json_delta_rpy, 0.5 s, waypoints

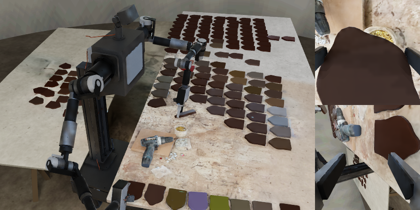R 314 -628 98, -9 89 -44, 4 -44 -90, 46. L 379 -22 136, -4 -36 -93, -5 93 -36, 82. Camera 792 -1535 1267, -28 77 -56, 94 34 0

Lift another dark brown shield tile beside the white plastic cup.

{"right": {"position": {"x": -0.6, "y": -0.3, "z": 0.0}, "grip": 0.54}, "left": {"position": {"x": 30.3, "y": -18.7, "z": 26.0}, "rotation": {"roll": -2.1, "pitch": -4.4, "yaw": -0.9}, "grip": 0.60}}
